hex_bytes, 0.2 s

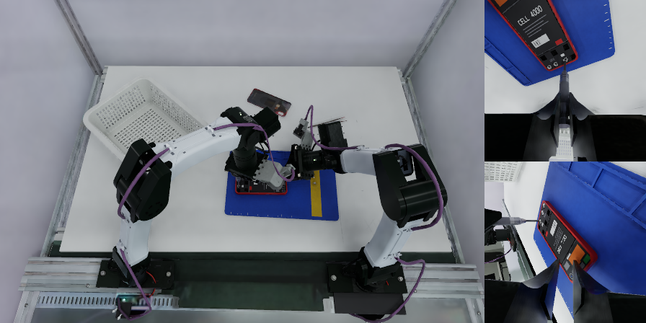R 115 910 442, -80 57 17, 59 74 31, 23. L -16 847 425, 10 99 -5, -46 0 -89, 14. Camera 946, -1 88 48, 100 1 0

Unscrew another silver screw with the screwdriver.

7FB80B8118057F3806C007F38038337E37F47FBFFF
